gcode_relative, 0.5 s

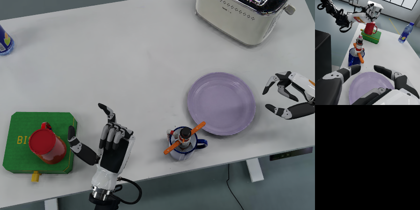R 403 -292 224, 0 97 -24, 96 7 27, 23, tips -8 109 204, -9 156 207, -16 119 145, -37 124 145, -55 128 144. L 407 109 266, 51 39 77, 63 -77 -3, 72, tips -16 100 185, -14 196 188, 1 134 131, 21 141 129, 39 150 128. Camera 148 9 948, 37 -7 -93, -18 -98 0

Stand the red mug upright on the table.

T1 G91 G1 X0.0 Y0.0 Z0.0 A0.0 B0.0 C0.0 S29.4
T2 G91 G1 X-0.9 Y42.0 Z-40.7 A-8.8 B5.8 C6.1 S84.5
T2 M100 (thumb) 0.0 -1.5 -0.2
T2 M100 (index) -0.3 1.6 -0.1
